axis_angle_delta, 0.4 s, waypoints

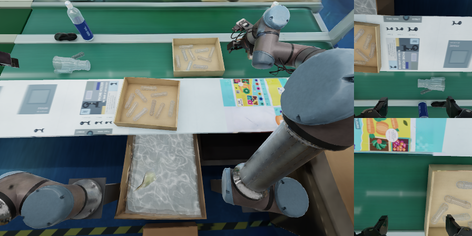R 694 -367 146, 43 1 -90, -2 100 1, 88. L 370 454 436, 49 2 -87, -1 100 2, 88. Camera 69 -8 777, 36 -3 -93, -3 -100 2

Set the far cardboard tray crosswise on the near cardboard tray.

right position: 2.1 4.3 -6.2; rotation: -0.73 -0.08 0.68 0.4
